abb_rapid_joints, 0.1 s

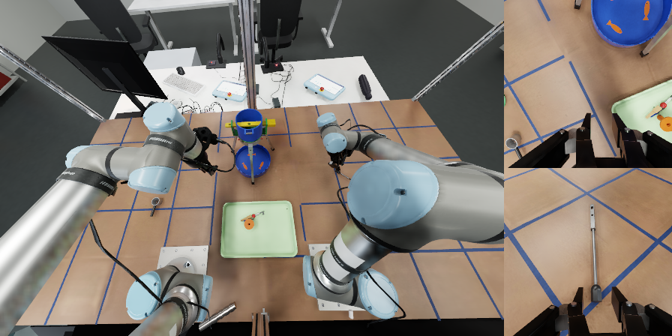R joints 79 -61 100 -108 -124 126, 507 -484 61, -41 -47 -78, -76 65 0, 37. L joints -97 -83 -107 -80 90 17, 418 190 271, 0 1 -100, -42 -91 -1, 29. Camera 182 -19 813, 41 4 -91, -2 -100 -5
T_ROB_R: MoveAbsJ [79.2,-61.2,100.3,-107.7,-123.7,126.3], vmax, fine, tool0;
T_ROB_R: g_MoveTo 37.2;
T_ROB_L: MoveAbsJ [-97.3,-83.3,-106.7,-79.9,90.5,17.4], vmax, fine, tool0;
T_ROB_L: g_MoveTo 28.7;

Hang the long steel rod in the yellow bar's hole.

T_ROB_R: MoveAbsJ [78.7,-59.1,102.4,-112.3,-123.9,125.6], vmax, fine, tool0;
T_ROB_R: g_MoveTo 36.3;
T_ROB_L: g_MoveTo 29.0;
